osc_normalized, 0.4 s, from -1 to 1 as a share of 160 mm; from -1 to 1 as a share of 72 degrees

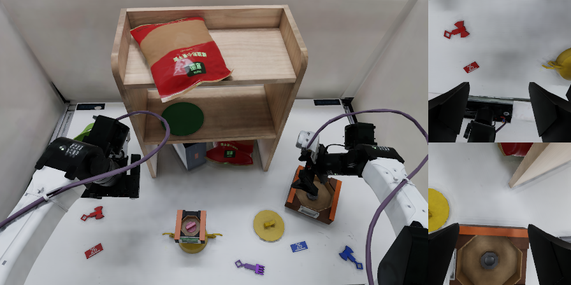R 373 -250 137, 34 71 -62, 92 -38 8, 88. L 276 243 202, 33 10 -94, 4 -99 -9, 76. Camera 0 11 831, 56 -2 -83, -1 -100 2

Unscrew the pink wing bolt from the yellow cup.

[0.148, -0.406, -0.204, -0.034, 0.041, -0.038, -1.00, -0.313, -0.465, -0.033, 0.013, 0.096, -0.300, -0.72]
